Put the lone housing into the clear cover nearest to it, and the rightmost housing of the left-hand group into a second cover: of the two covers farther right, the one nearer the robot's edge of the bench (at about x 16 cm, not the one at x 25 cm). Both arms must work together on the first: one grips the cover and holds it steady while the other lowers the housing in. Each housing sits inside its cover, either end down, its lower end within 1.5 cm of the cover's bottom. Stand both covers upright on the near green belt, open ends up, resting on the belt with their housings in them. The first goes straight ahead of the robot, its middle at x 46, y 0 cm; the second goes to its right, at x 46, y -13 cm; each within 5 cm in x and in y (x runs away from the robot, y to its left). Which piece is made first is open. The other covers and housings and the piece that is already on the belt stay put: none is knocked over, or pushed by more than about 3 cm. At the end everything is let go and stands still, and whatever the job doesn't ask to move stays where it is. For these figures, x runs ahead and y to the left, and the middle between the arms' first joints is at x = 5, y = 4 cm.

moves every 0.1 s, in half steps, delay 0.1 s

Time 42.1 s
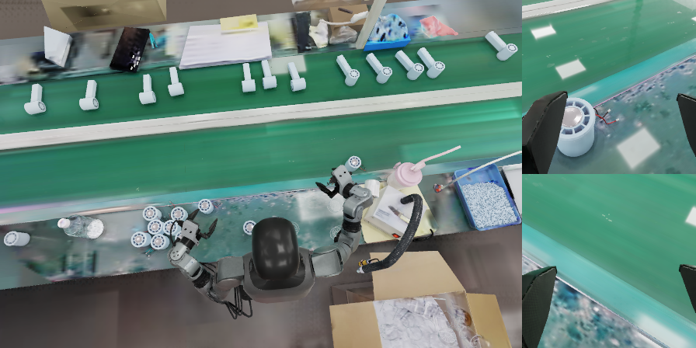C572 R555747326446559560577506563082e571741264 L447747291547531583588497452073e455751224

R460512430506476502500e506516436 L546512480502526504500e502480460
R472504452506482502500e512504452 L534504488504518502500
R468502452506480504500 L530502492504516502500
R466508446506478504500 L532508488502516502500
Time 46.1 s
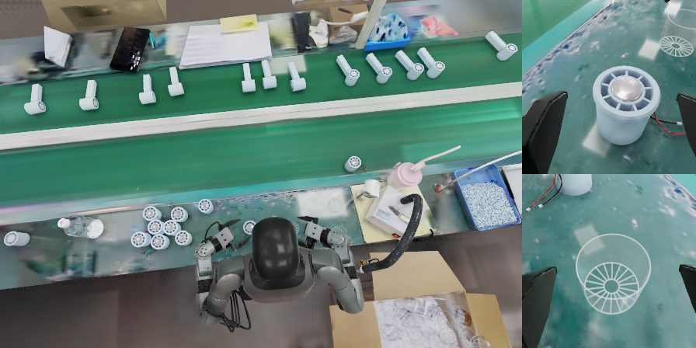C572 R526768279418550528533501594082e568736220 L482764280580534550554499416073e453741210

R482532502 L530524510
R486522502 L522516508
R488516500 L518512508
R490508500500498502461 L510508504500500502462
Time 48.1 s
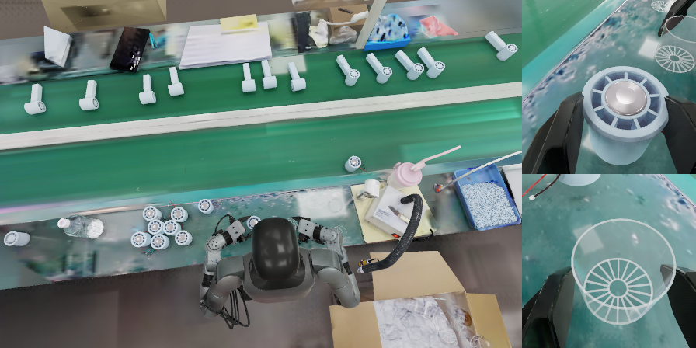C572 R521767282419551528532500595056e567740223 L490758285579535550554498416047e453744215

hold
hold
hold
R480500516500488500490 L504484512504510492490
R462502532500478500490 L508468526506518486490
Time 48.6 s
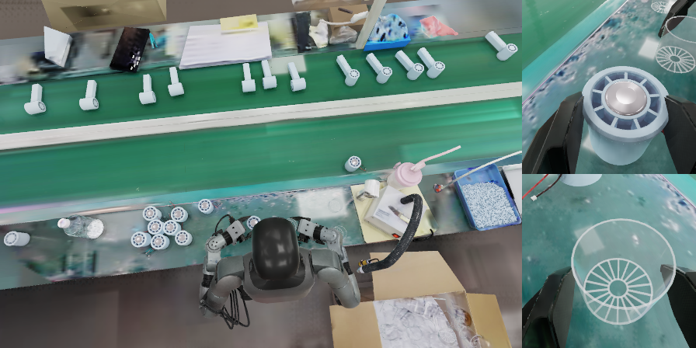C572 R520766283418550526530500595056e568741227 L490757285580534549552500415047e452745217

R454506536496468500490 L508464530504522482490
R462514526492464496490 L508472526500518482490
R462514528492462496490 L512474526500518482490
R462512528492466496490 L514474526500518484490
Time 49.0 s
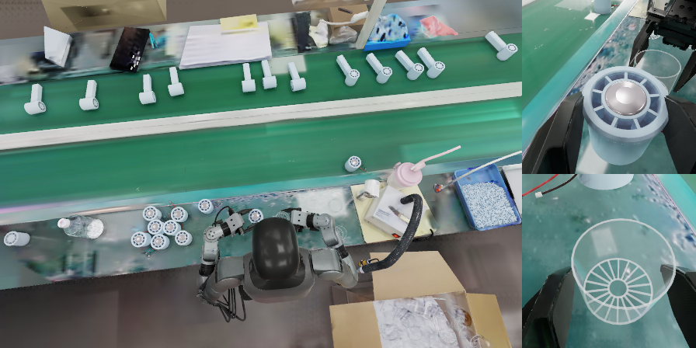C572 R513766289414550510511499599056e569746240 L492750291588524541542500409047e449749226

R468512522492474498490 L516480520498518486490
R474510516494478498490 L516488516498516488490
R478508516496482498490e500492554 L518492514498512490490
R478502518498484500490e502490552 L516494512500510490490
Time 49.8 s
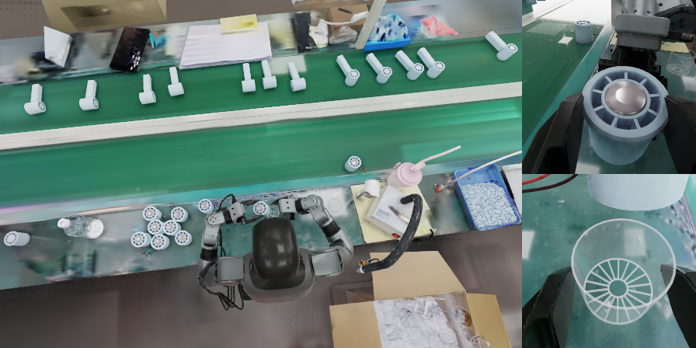C572 R505768295415552487486503599056e567746260 L497745296595512528528497404047e448752239

R488496512 L512498506502504496490
R486496516502496502490e500488528 L514496506
R488496516502496500490e502486528 L512498508502502498490
R492496512 L508500506
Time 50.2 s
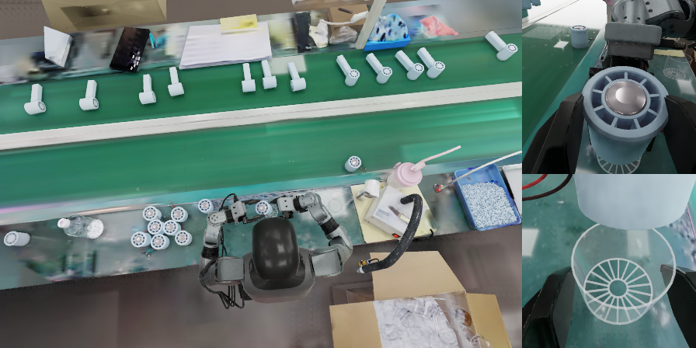C572 R503768296416552484483503598056e567745263 L499745296596510525526497403047e449752240

R494496508 L504500506
R498496508 L502500504
R498494510 L500500504
R498494510 L500500504
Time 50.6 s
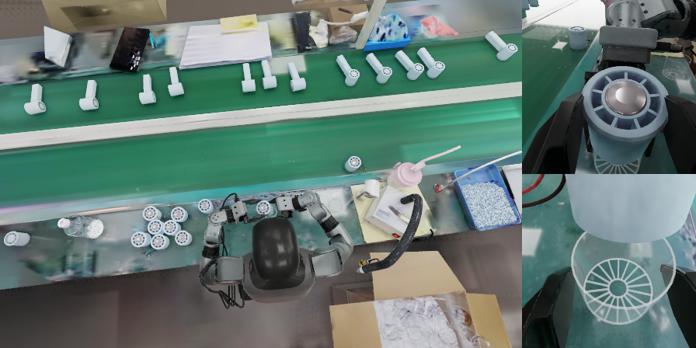C572 R503768296416551483482504598056e567744265 L499745296596510525525497403047e449752240

R498496508 L502500504
R500498506 L500500504
R500498504
hold
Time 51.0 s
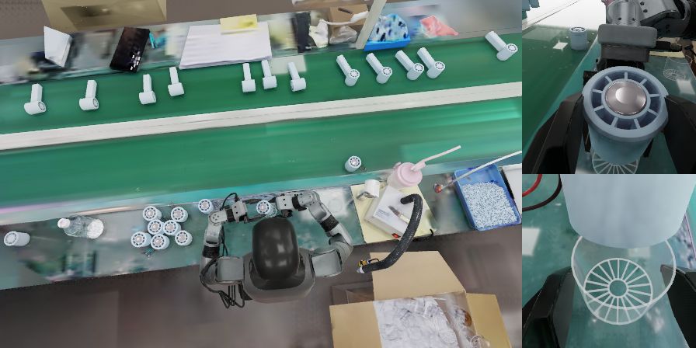C572 R502768297416552483482503598056e567744265 L499745297596510525525497403047e449752241

hold
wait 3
L510504502500500498490
L518508504502500496490
L522510506
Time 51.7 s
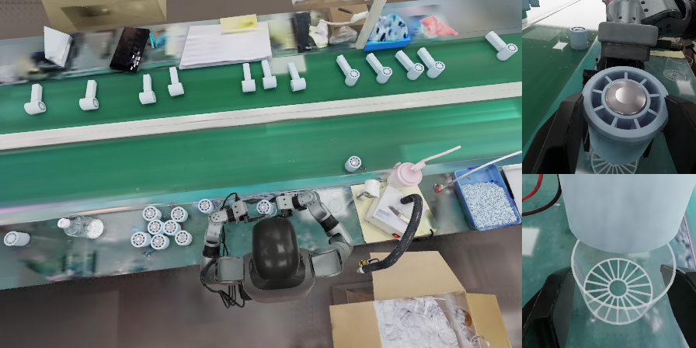C572 R502767297416552483482503598056e567744265 L500745297596509525525497403047e450753241

L524510506
L516512504
L510514500
L502512500
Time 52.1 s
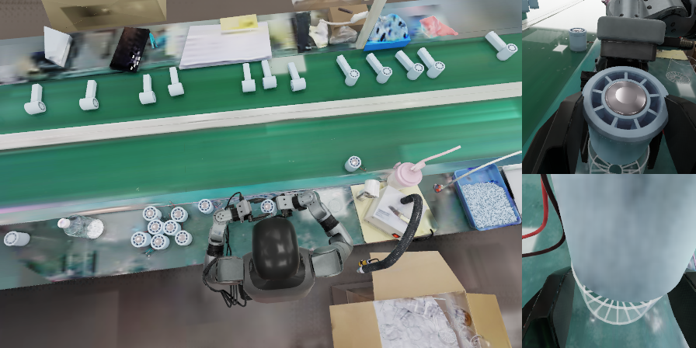C572 R502767297416552483482503598056e567744265 L503747298596508525525497403047e452754241

L500512498
L496508496
L492506494500502502490
L490506494
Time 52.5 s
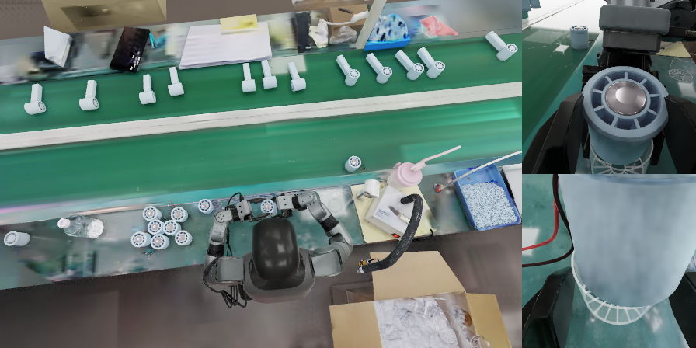C572 R502768297416552483482503598056e567744265 L503749298596508526526498403047e452754241

L486506496498500504490
L494508498498500508490
L502512500496500512490
L508522502494498526490
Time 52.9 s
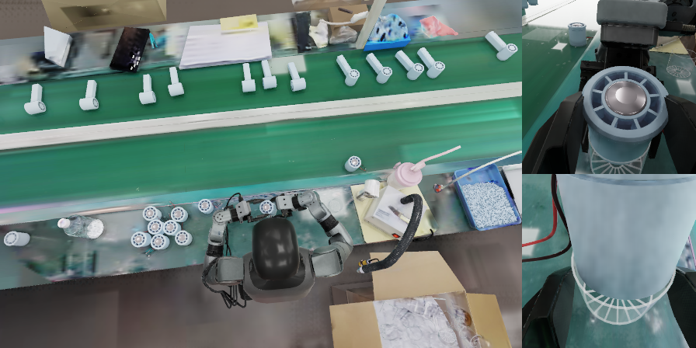C572 R502767297416552483482503598056e567744265 L502749298596511524525498403047e451753241

L514528502490498534490
L514530502490500536490
L514530500490500532490
L508522498494500520490
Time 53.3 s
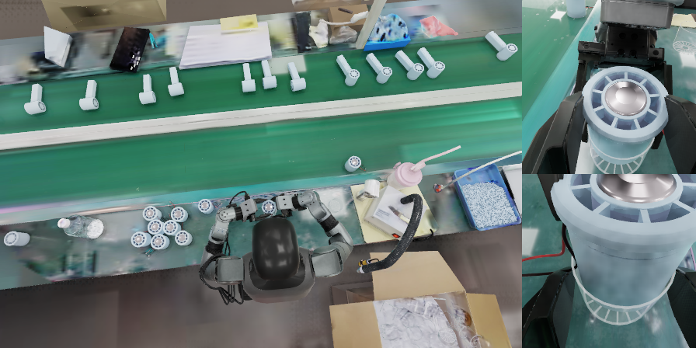C572 R502767297416552484482502598056e567744265 L505754298593529524526497403047e449752245

L504518498498500510490
L500516498
L500516500
L498516500
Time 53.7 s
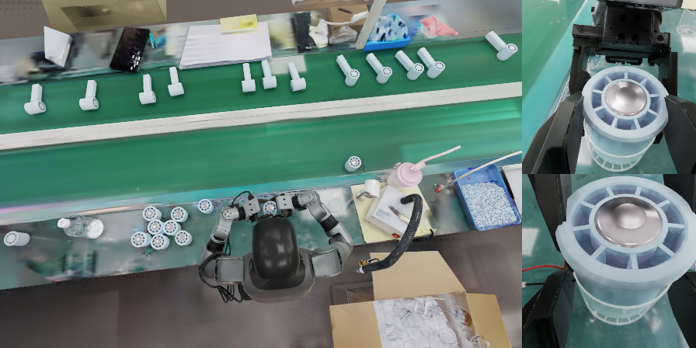C572 R502767297416552484482503598056e567744265 L506757298591535523526497403047e449752246

L500516500
L500516498
L500512498
L500506498
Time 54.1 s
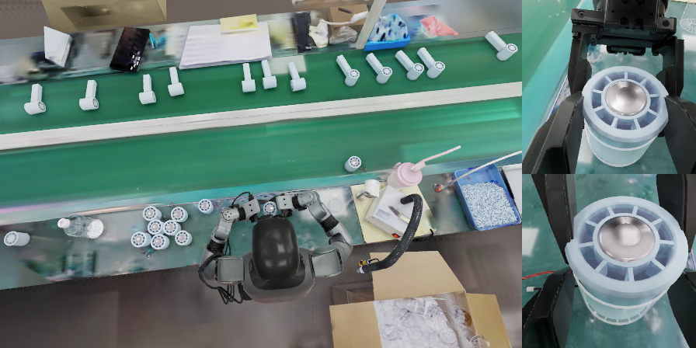C572 R502767297416552484482503598056e567744265 L505759298591535523526497403047e449752245

hold
hold
hold
L500500500500500500514
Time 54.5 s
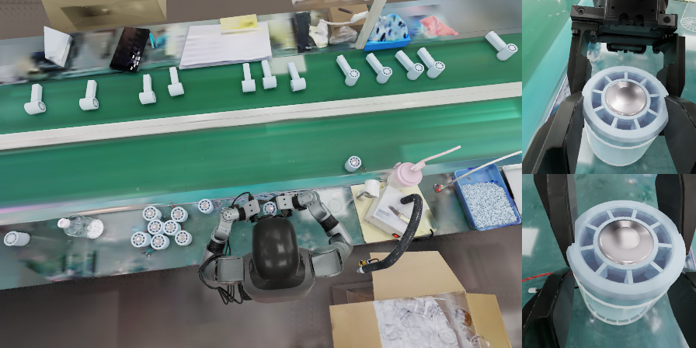C572 R502767297416552484482502598056e567744265 L505760298591535523526498403047e449752245

L500500500500500500512
L500500500500500500507
hold
hold
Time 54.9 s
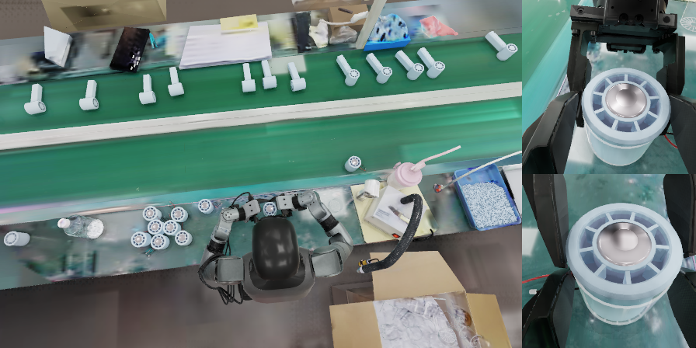C572 R502767297416552484482503598056e567744265 L505760298591535523526498403057e449752245

hold
L486484496500500500515
L472470492500500500515
R500498526500508502490 L456450488500488500508
R502498554500518500490 L448440488500478498500
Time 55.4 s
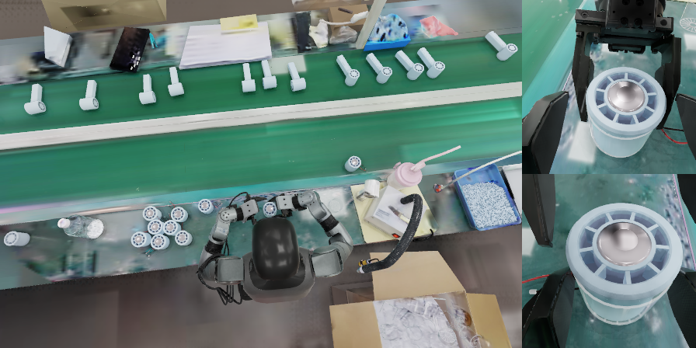C572 R502767297416552484483503598056e566744266 L502757298590536525527498404071e447751244

R502498560500520502490 L452444490500476498500
R502498564498524502490 L458454494500478500500
R502500574498528502490 L464462492500480502500
R502498584498532500490 L466466492500482502500
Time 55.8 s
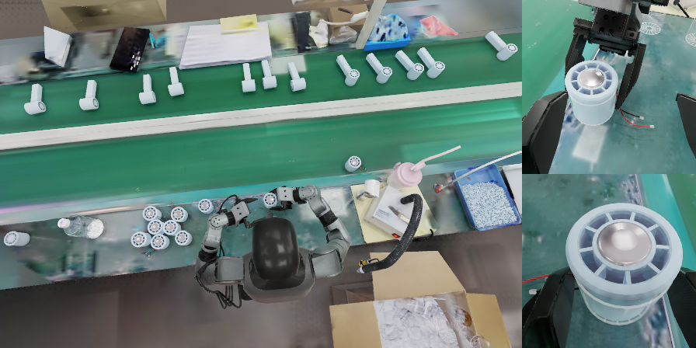C572 R503767310414551496497502600056e564744270 L494747296586534537540497409072e445750240

R502502556498522500490 L476478494500488502500
R504504556498522500490 L488490498500494502500
R504506568498526500490 L494500498e486488494
R502504584500530500490 Le484486492
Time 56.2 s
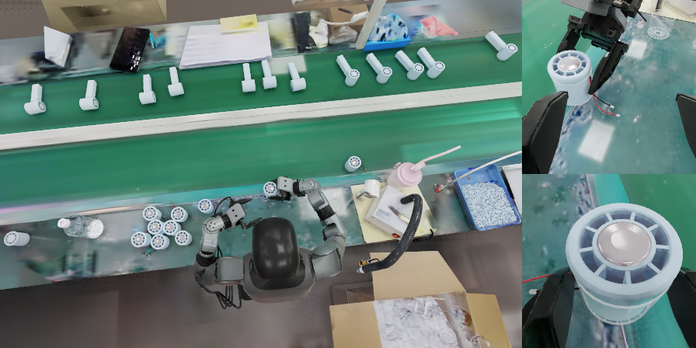C572 R503767320414551507510503600056e561743274 L491744295584535542545498411072e445749239

R504506556498520498490
R506510556500522498490
R504510568500526498490
R502510582502530498490
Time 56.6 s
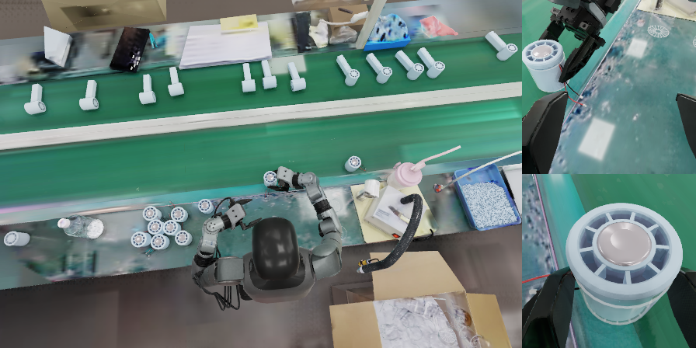C572 R503768331416551519524504597056e557742278 L491745295584535541545498411072e443748239

R504522578500536498490
R506534570500542498490 Le484486496
R506534552500538498490 Le482484494
R504528536502532498490
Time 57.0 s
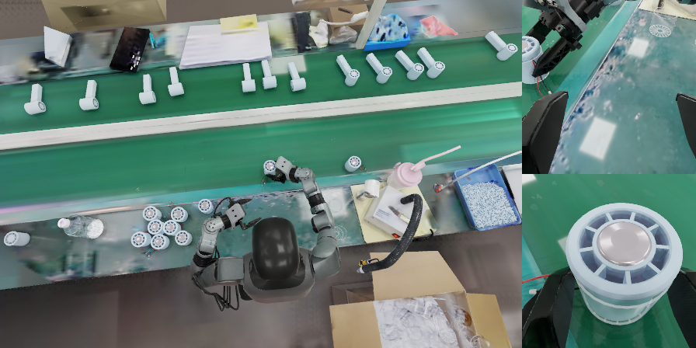C572 R504772344423552537546505589056e551740282 L491745295583536542546499411072e442747238

R500518522504518498490 L504498500
R498512514504506498490
R500510508502500498515
R498506504500500498515
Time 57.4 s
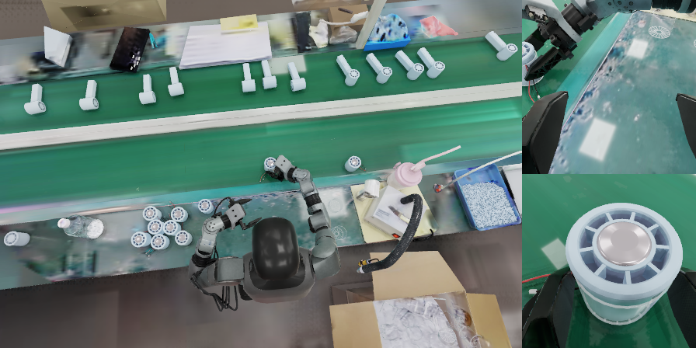C572 R504776348427551546555504583058e548741282 L491744295584535542545498411072e441746238

R498504500500500498510
R492496500
R492496500
R492498498
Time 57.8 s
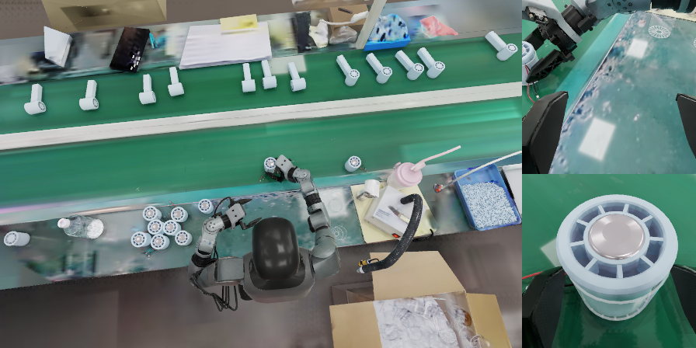C572 R505776348428552546556504583069e548740283 L491744295584535542545498411072e441746238

R496500500
R506486494500498498509
R516474486500498498509
R526458480500498500505 Le488488494
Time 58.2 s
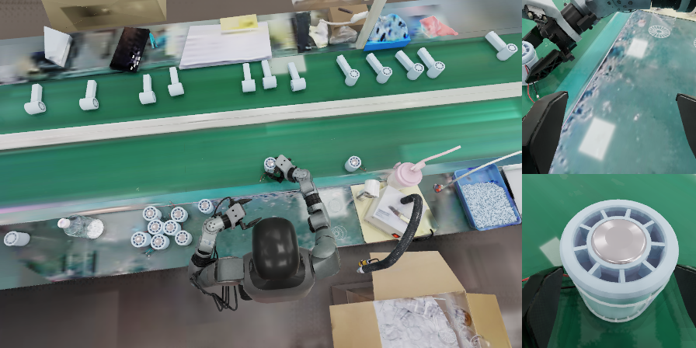C572 R505775348428552546556503583075e549741282 L491744295584535542545498411072e441746238

R528456478 Le486486494
R526456480
R518466486
R516472488
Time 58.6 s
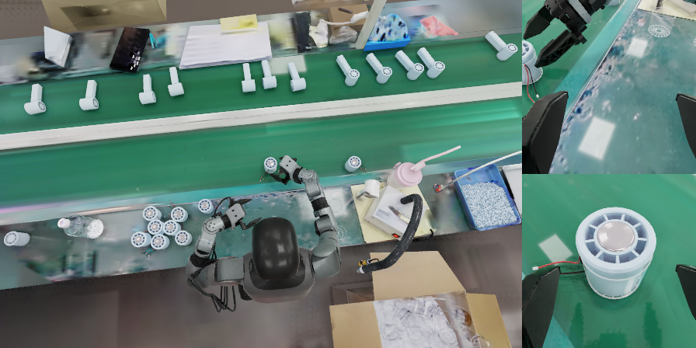C572 R510768344428552546555502584077e555742279 L491745295584535541545498411072e439745237

R516478490
R518482490 Le488486494
R514486492 Le486484494
R512488492
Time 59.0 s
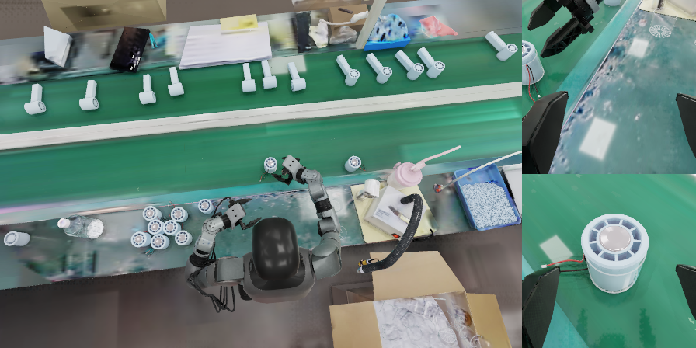C572 R512764343428552546555502584077e557742278 L491745295584536542545498411072e439744237

R512488494
R514490494
R514490494
R512492494 Le488486496
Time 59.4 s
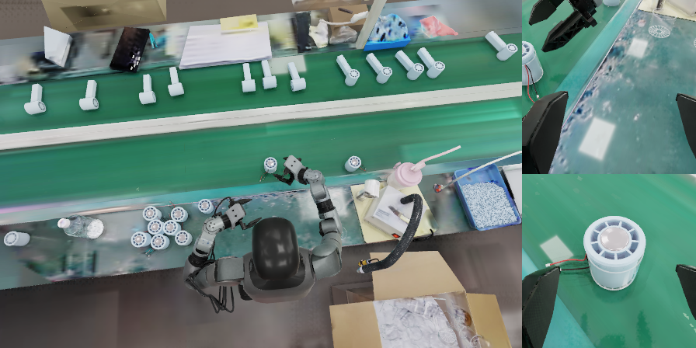C572 R513762342428552546555502584077e558741278 L491744295584535542545498411072e438743237

R508496496 Le488486496
R506500498
R506502498
R506502498
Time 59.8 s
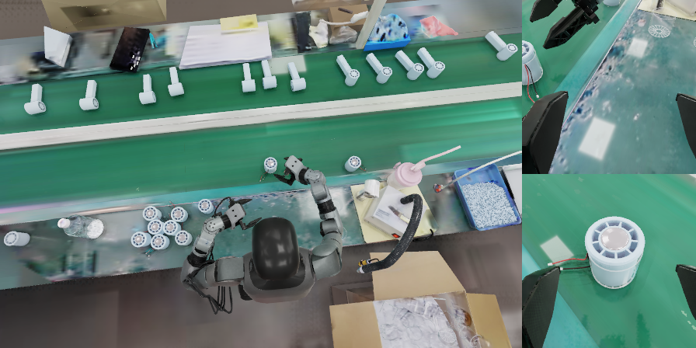C572 R514761342428552546555502584077e559741277 L491745295584535542545498411072e437741237

R506502498
R504500500
hold
hold
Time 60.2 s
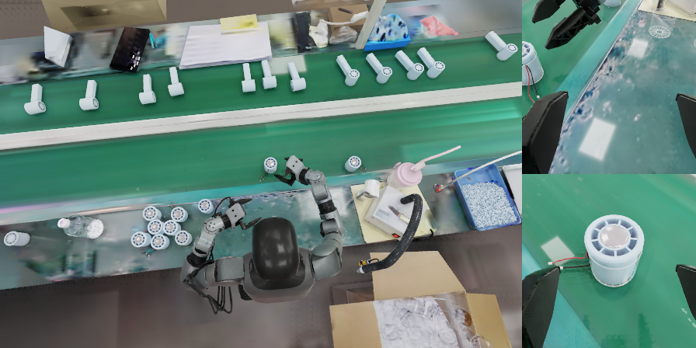C572 R514761342428552546555503583077e560742277 L491744295584535542545498411072e436741236

hold
R522502478500498500500 L476506502498502504500
R542502456500496500500 L452510502496504506500
R548496446504494500500 L436512506498504510500
R544488446504492502500 L430510510500504510500
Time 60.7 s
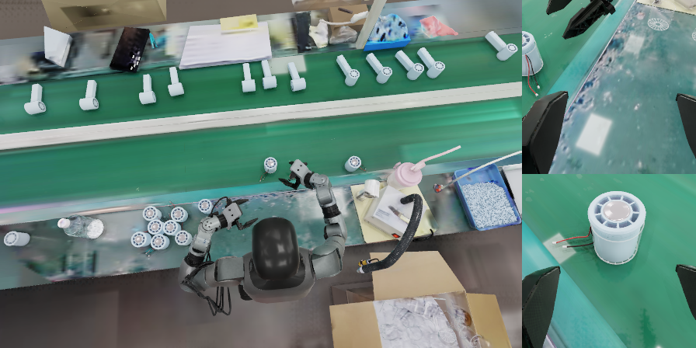C572 R521763335428553544554504584077e565742271 L485746295584538539543496410072e435739235

R544486446506492502500 L428510510500504512500
R548486444506492502500 L426512510500504512500
R532488462506494502500 L448508508500502510500
R534488462506494502500 L448508508500502510500
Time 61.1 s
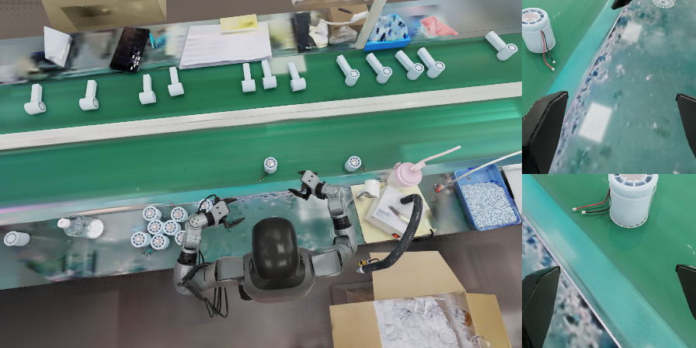C572 R530763325426553542551503586077e571742261 L474749296582544536541497409072e433735234

R542492454504492502500 L444508506500504510500
R552494444504492502500 L434512508500504512500
R536490464504494502500 L452506508502502508500
R536490462504494502500 L456506508500502508500
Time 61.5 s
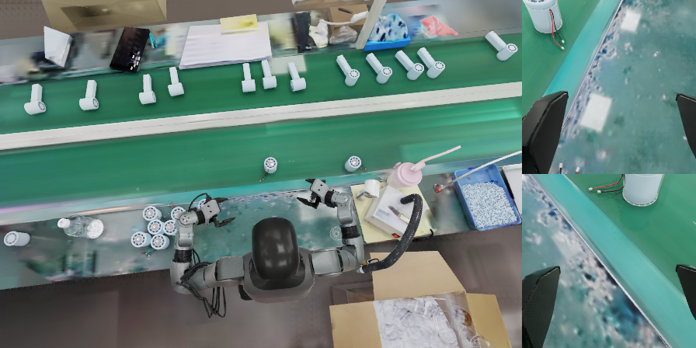C572 R537763317424552539548503588077e575741252 L465751297581548533539498408072e431733235

R544494454504494500500 L454506506500502508500
R556496442504494500500 L448510506500502510500e486474510
R540492462504496500500 L462508504500502508500e486472506
R542492462504496500500 L466506504500504506500
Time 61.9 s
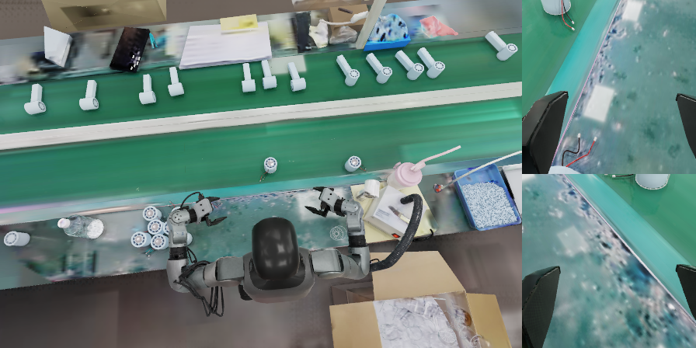C572 R544762309423551537545503589077e577739245 L458753297579552531538499407072e430732236

R550498454502496500500 L464506504500504504500
R558500444502494500500 L458506504500504506500
R558498444504494500500 L454510504498502508500e490476516
R560500442502494500500e516462460 L454510504498502508500e490472518
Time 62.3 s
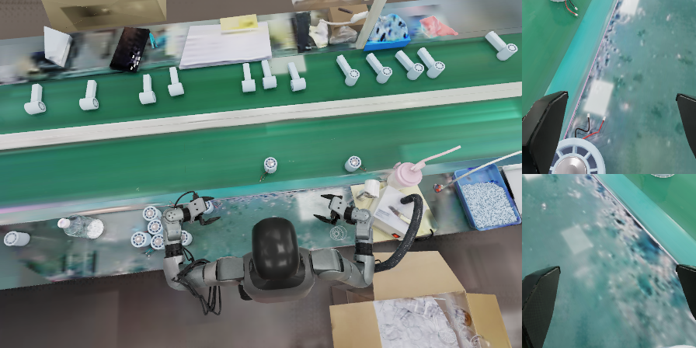C572 R552762300421551534541502591077e579736238 L452755298578555529536499407072e429729238

R548500456e518460470 L466506504
R546498454502498502500 L468506506500504504500
R548500448502496504500 L460506504500504506500
R560502440 L450512504498504510500e496486528
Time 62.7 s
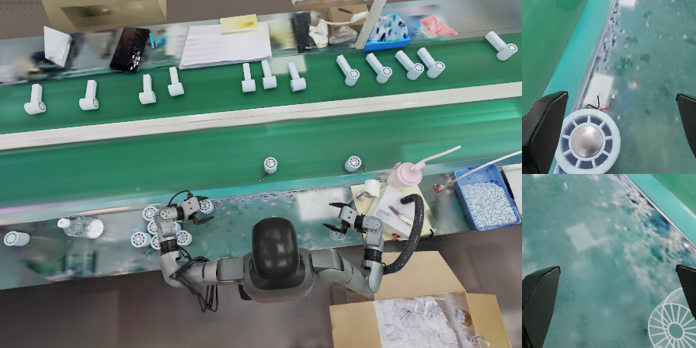C572 R560762291419550531537501593077e581731234 L446756298577557527534499406072e428726241

R546502458500500500500e510472486 L464510500498502508500e494480518
R542502460500500500500e516462490 L468508500498502506500
R538502460500498500500 L472506502
R538502460 L468504504500502504500
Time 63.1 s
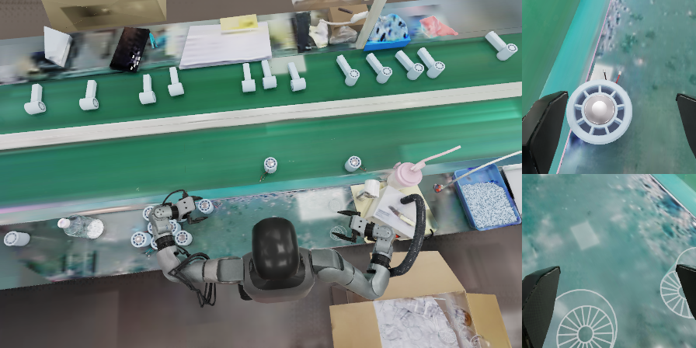C572 R567762284418550529534501594077e582727232 L440759299575561524532499405072e427724246

R534502464500500500500 L470506500
R526502474 L480506498
R522504476 L482508496496500502500
R520504478 L482504498
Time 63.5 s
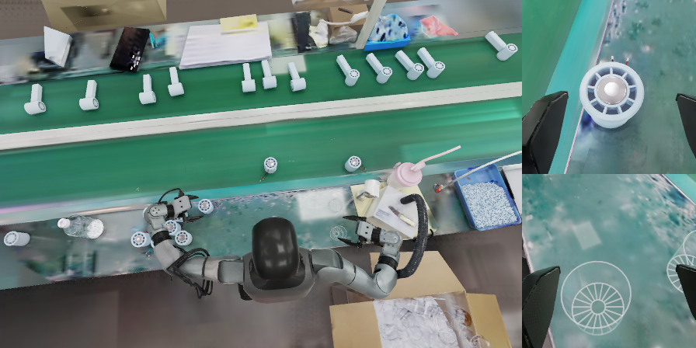C572 R571762279418549528532499595077e585721233 L436760299575562523530499405072e427720251

R522504478496502500500 L480502500
R520504480e512474518 L482506496498500502500
R520504480 L484504496
R516506484 L484502498
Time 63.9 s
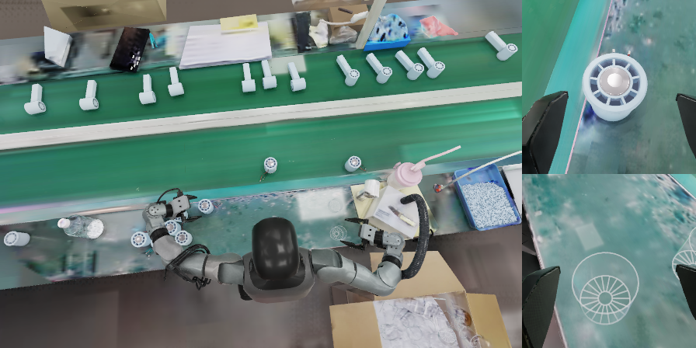C572 R573761276416548526530500595077e587718236 L434760299574564522529500404072e427717254

R518506484 L484502498
R518506484 L484500498500496504500
R516504486 L486500498
R512504488 L488496500
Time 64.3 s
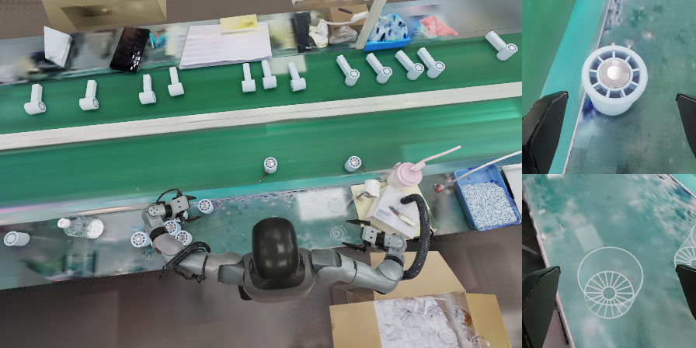C572 R574762275416548527530500595077e588716238 L433761299573565522529499404072e427717256

R512504490 L492494504
R512504492498502496500 L492492506
R512506492496502494500 L492492506
R512504492496502496500 L494492506
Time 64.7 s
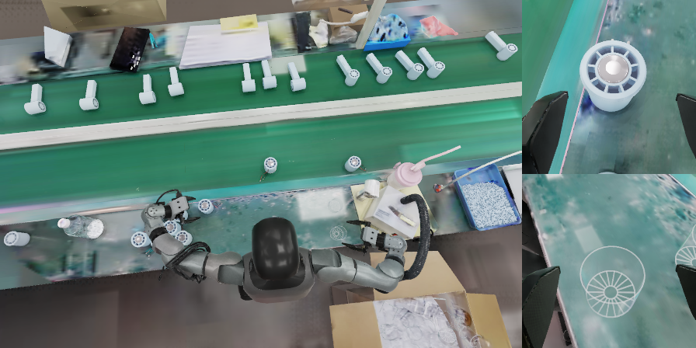C572 R574762275416547527530500595077e588715239 L433762299573565522530499405072e427717256

R508504494 L496494502
R506502496e498502492 L498496502
R504502498e498504490
Re498504490
